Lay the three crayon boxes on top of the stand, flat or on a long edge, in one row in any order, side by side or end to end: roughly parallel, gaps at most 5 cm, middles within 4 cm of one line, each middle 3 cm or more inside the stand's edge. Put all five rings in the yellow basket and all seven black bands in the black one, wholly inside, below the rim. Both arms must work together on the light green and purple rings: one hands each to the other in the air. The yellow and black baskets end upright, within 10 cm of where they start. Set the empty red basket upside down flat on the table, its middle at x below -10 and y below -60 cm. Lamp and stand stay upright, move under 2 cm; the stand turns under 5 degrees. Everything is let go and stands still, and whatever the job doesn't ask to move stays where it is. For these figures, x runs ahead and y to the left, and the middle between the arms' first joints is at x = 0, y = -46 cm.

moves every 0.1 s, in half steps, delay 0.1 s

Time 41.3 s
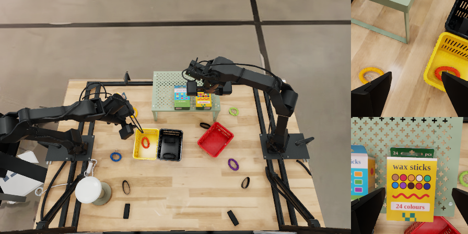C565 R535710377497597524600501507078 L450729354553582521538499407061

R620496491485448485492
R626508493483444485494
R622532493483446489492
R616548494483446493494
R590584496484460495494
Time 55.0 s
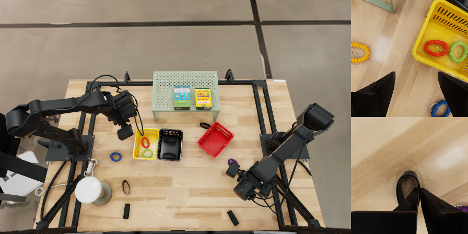C565 R575755289502600501415501553002 L443731350533594503539489409052

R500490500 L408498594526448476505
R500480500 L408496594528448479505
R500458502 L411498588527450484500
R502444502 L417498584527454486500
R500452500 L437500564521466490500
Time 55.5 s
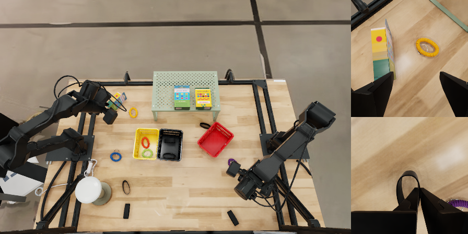C565 R574749289502600501415501553002 L420730373540582540574497433057

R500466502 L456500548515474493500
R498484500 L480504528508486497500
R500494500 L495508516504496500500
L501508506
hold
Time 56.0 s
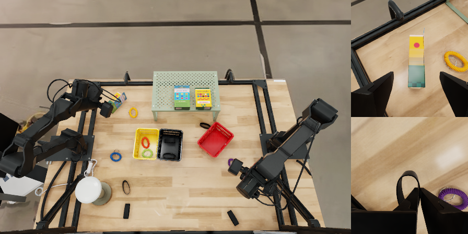C565 R575743290502600502415501553002 L414731382536576554583499445057

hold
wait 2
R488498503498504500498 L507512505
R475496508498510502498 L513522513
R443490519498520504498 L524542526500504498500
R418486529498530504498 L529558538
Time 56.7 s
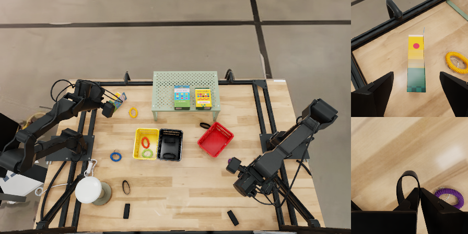C565 R571743291501600500418501557002 L415735384536576553583500444057

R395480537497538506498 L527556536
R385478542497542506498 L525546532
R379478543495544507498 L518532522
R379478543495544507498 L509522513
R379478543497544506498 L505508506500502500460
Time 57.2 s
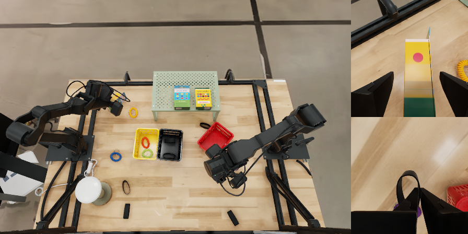C565 R545738301496600498442499581002 L421746391538576553582499443057

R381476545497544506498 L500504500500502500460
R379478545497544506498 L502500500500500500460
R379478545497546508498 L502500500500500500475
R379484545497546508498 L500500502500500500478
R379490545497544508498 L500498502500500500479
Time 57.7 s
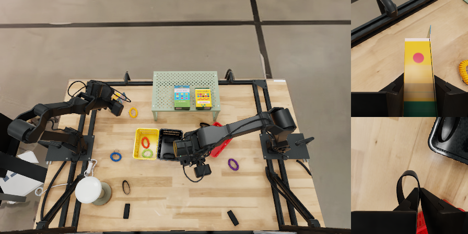C565 R515733311489599498477499597002 L421747392537576553582500442022

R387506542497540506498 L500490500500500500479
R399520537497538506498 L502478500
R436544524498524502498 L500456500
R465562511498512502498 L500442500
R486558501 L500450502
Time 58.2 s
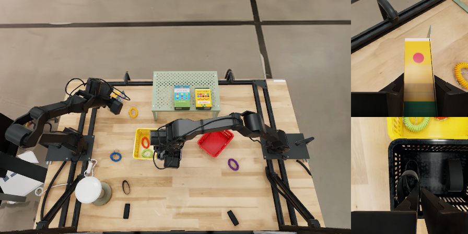C565 R493739320484599500507501600002 L421741391537577552582499442022

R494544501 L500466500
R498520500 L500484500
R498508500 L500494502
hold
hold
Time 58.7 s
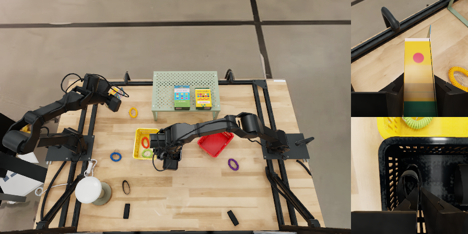C565 R492746320484599500507501600002 L421736391537577552582499443022

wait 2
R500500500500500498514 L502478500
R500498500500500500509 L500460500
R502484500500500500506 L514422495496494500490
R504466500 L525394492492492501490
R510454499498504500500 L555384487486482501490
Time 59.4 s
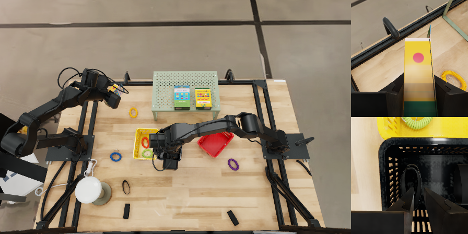C565 R492745320484599500507501600011 L423725391537577552583498444022

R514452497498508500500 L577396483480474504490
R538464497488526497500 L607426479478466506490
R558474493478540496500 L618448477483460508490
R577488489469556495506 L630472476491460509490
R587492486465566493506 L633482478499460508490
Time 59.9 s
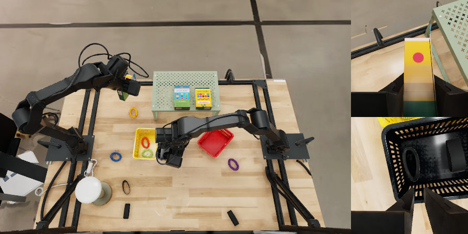C565 R501736319485599494528510596012 L448705387520586548594496467022

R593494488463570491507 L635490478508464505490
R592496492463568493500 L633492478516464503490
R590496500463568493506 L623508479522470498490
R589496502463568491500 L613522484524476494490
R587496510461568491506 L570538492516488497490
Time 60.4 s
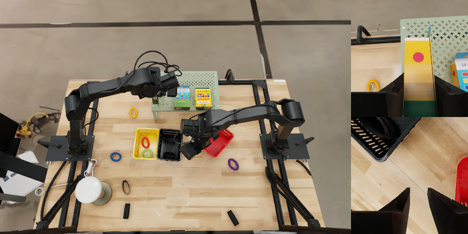C565 R521734317482595476573529562020 L478704382502581559600501494022

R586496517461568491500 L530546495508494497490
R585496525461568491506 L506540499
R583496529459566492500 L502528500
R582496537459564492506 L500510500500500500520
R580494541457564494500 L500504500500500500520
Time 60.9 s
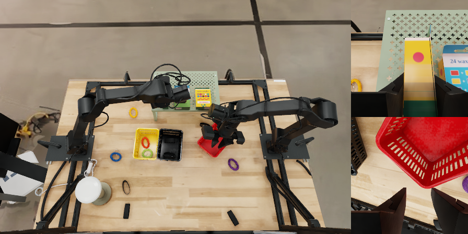C565 R545732322467585460594533491029 L487714381500576564600500500023

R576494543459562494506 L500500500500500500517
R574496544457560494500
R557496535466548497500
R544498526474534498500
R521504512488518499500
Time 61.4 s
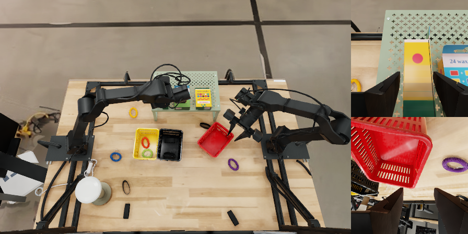C565 R561731331448572455577517439035 L487713381500576565600499500040

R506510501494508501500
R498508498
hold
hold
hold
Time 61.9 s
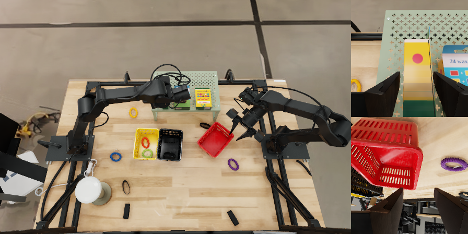C565 R563732332445570455573514433035 L487713381500576565600499500040

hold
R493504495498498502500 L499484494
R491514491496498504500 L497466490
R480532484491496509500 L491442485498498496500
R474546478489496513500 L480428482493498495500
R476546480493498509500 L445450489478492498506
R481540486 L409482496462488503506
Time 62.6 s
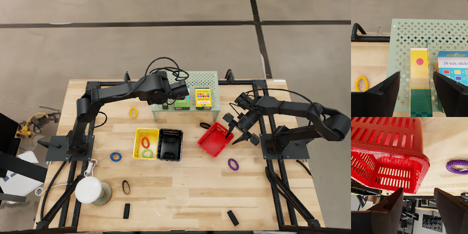C565 R559739329442564450574516435035 L484702378501578562600497502042

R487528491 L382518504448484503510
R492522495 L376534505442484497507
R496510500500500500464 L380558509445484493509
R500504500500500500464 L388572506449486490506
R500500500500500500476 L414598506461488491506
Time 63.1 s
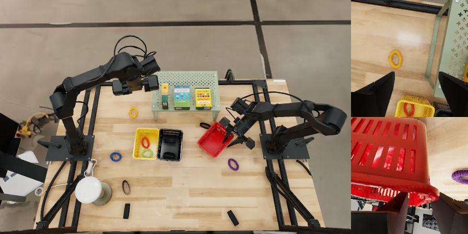C565 R556745327442564449574515434015 L455708379497597522599499517055

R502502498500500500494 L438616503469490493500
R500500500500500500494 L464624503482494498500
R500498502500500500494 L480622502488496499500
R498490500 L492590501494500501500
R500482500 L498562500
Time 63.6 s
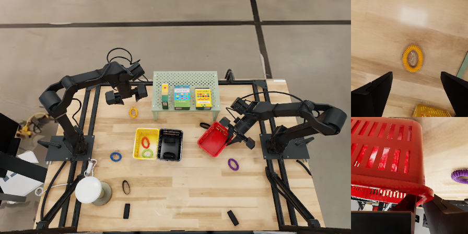C565 R557744327442564449574515434006 L443735380500600503597500524059

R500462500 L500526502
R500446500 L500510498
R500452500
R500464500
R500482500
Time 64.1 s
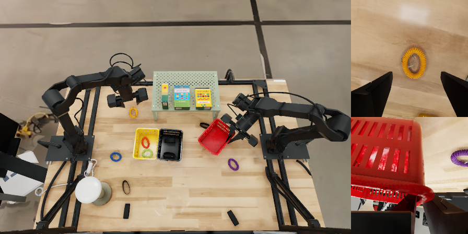C565 R556735327442564449574515434006 L443741380500600501597500524059

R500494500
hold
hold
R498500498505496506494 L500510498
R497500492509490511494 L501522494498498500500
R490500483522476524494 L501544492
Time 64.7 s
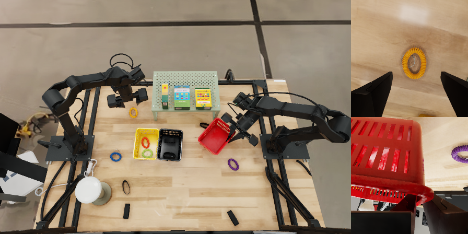C565 R556733327441563449575518436006 L442742380500600501597500524060

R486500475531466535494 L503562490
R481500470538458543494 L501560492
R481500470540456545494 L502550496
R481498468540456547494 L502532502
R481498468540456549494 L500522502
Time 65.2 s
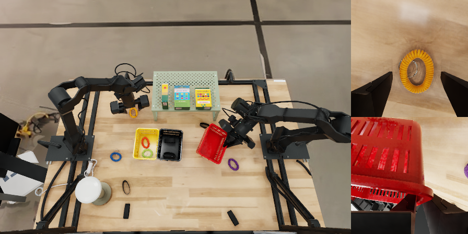C565 R552734320438558447577557472006 L443754378499600501597500524060

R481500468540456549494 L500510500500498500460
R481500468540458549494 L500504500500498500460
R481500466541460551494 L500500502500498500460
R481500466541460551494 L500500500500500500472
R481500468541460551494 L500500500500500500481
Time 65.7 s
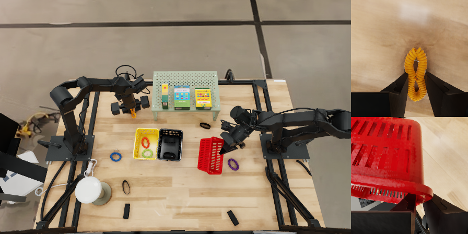C565 R547734313435551443547585522006 L443756378499600501597500525019

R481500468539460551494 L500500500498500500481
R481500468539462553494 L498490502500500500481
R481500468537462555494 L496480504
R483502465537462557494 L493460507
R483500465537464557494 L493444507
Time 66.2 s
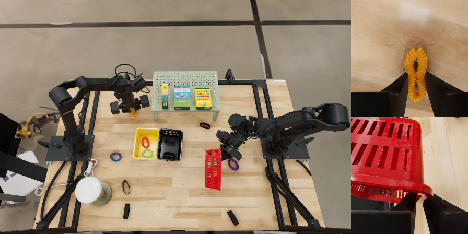C565 R542734305435541436493580559006 L442754378500600501597500525019

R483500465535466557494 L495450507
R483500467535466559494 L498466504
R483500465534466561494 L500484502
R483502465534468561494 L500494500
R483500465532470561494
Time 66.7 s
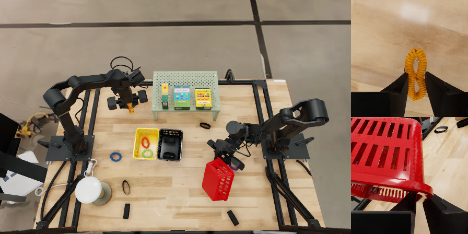C565 R537735297438530427440542568006 L441745379499600500597501525019

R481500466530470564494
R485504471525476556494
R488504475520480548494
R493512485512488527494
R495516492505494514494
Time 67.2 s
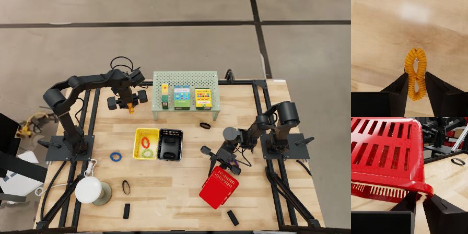C565 R533735290444519420418494556006 L441745379499600500597500525019

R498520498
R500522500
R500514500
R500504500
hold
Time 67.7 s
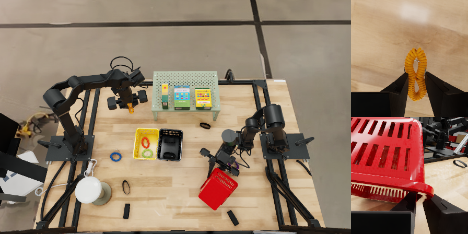C565 R532739289444518419417490555006 L441745379499600500597500525019

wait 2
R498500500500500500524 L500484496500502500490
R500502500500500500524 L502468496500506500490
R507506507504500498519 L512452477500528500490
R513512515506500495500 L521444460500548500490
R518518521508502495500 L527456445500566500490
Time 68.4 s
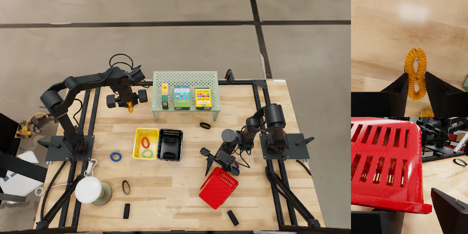C565 R533740290445520419417491555028 L443738376500600500599500513019

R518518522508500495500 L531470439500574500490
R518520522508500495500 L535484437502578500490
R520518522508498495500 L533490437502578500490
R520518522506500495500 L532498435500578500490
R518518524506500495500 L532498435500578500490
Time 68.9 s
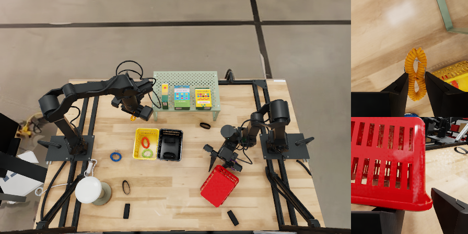C565 R538745296446527421416491554028 L451732361500600500587500450019

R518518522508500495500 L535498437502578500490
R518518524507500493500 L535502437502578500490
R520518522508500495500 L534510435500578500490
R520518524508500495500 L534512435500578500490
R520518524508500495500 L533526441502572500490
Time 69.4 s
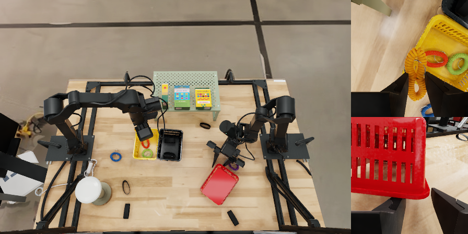C565 R543749302447535423416492554028 L459733345500600500536500407019

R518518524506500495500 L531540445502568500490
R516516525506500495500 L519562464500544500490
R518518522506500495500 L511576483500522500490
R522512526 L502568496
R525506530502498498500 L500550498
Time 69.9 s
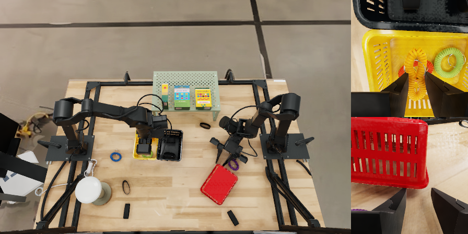C565 R548754308449541425416493553028 L464746336501600500496500400019

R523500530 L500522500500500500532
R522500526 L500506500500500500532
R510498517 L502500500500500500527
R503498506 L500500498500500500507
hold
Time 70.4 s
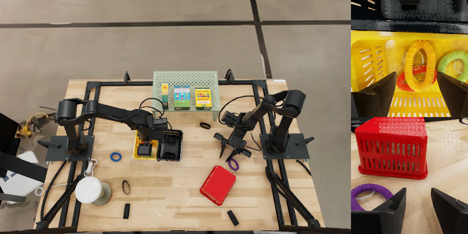C565 R553754313450542424415493552028 L464751336500600500496500400050

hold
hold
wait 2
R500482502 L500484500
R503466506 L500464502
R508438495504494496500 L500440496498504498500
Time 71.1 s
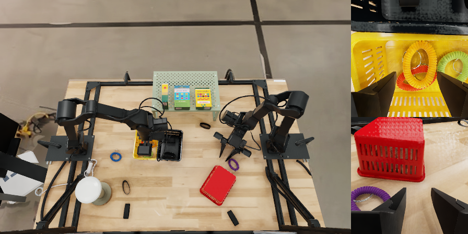C565 R553752314450542424415493552028 L464749336501600500496500400050

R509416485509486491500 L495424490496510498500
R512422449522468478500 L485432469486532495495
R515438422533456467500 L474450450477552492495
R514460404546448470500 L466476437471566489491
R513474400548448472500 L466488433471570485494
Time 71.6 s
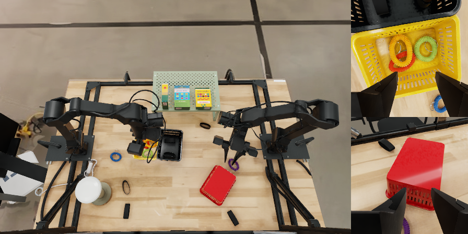C565 R555736305473557423406499533028 L461735331502600491476492403046

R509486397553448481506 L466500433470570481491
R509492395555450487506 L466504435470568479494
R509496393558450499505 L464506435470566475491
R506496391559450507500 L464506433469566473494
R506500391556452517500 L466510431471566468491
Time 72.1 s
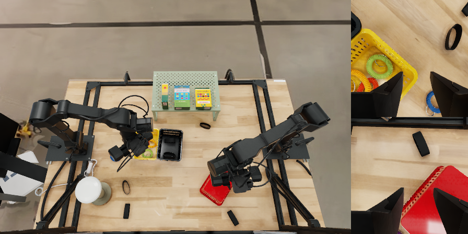C565 R557732276514591460401509486034 L452735313505591460421479443031

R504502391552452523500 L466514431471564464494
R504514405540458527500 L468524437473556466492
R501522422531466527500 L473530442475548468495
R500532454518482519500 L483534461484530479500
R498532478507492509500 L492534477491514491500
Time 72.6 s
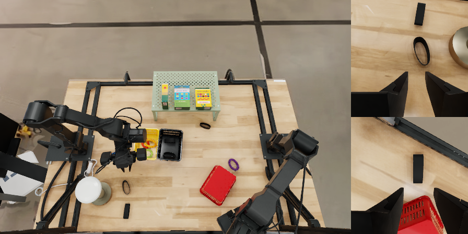C565 R558735252502600499412501453035 L444740298503578438400497491020

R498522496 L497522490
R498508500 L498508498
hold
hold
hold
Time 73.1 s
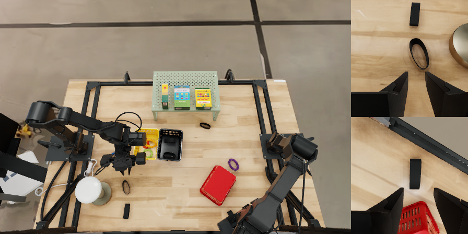C565 R558738251500600501412500452035 L443743296503577436400498494020

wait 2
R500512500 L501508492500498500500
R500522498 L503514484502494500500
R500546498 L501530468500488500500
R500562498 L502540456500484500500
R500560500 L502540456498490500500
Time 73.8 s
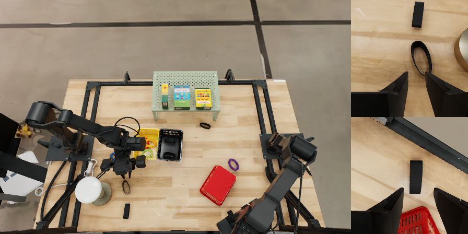C565 R558742251500600501412500452035 L444746293505577436400499490020

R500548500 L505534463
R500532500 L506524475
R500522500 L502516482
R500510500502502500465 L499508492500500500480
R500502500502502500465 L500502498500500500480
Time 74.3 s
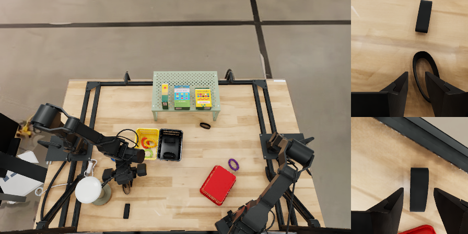C565 R558753251500600501413500451035 L445754284509576436401499485020

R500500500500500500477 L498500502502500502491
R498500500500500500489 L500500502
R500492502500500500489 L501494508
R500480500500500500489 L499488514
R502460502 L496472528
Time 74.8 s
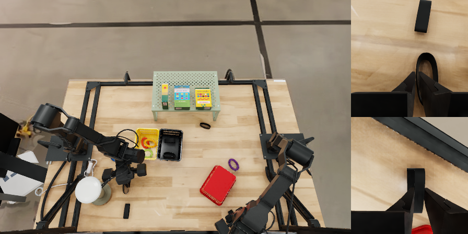C565 R558753251499600502412500452011 L445753285508577436401499486003

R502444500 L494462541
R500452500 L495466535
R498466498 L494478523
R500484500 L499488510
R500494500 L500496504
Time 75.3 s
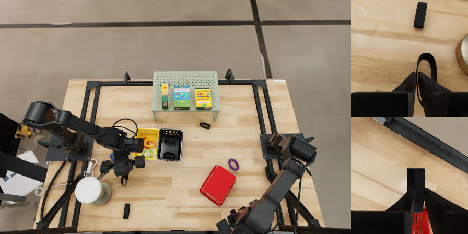C565 R558743251500600502412501452011 L443747292508577436401498485003

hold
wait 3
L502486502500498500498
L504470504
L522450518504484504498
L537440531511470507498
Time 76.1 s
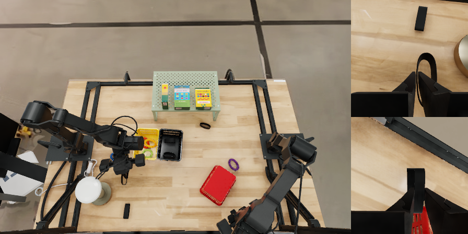C565 R558743251500600502412501452011 L445742293509577437401499484003

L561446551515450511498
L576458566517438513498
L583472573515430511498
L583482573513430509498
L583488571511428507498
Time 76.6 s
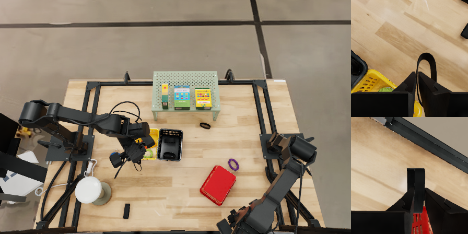C565 R558743251500600502412501452011 L461732307528585456420495440003

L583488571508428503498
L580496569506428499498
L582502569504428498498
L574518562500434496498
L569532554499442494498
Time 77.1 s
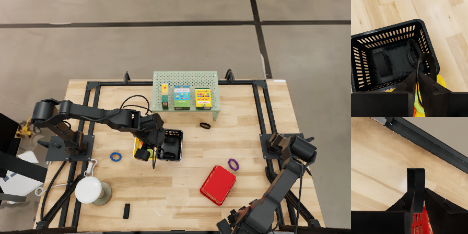C565 R558743251500600502412501452011 L481731324546588485471499404003

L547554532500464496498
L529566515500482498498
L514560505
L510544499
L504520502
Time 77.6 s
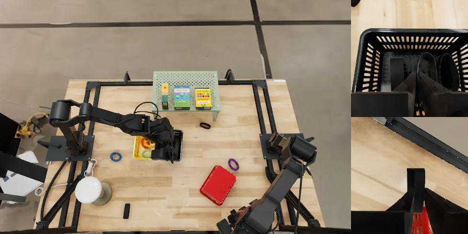C565 R558743251500600502412501452011 L490744330550586496493500400003

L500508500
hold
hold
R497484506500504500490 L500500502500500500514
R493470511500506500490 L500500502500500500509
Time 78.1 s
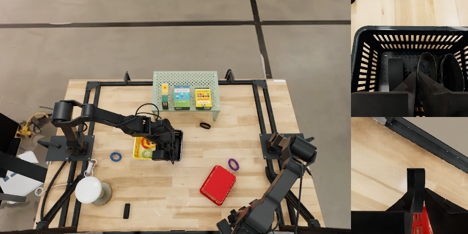C565 R558742251500600502412500452011 L491746330550586496493500400004

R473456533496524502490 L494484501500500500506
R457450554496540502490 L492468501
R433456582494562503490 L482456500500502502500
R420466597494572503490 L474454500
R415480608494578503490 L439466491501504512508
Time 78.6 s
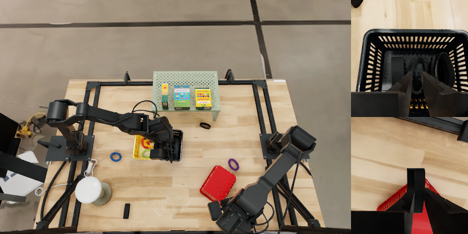C565 R548732264498600500401498483011 L488739330550587496493499400012

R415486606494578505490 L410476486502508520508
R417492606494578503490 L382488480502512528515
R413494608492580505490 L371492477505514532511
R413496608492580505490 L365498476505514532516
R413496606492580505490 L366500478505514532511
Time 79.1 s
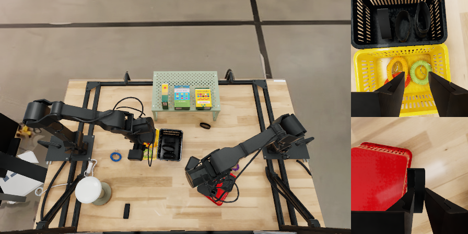C565 R527729292493600498414495550011 L463734325531595494485499401030

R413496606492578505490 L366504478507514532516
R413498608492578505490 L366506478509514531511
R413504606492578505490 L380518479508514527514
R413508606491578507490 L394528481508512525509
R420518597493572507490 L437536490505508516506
